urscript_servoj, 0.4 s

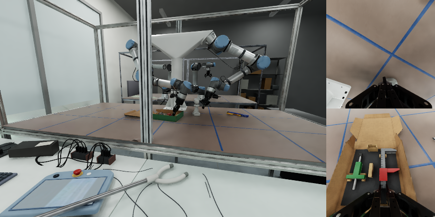R joints 24 -17 50 -105 102 -192, 421 50 30, -6 -39 -92, -98 18 -1, 16. L joints -6 -74 -117 -144 -83 155, 207 323 65, 19 -33 -92, 87 48 0, 0. Camera 1688 256 341, -95 -23 -20, -24 97 0
servoj([0.4185, -0.2890, 0.8778, -1.8312, 1.7795, -3.3505]) # right
rq_move(208) # right
servoj([-0.1054, -1.2990, -2.0504, -2.5202, -1.4569, 2.7132]) # left
rq_move(255) # left

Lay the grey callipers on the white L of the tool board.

servoj([0.4185, -0.2900, 0.8783, -1.8315, 1.7798, -3.3501]) # right
rq_move(168) # right
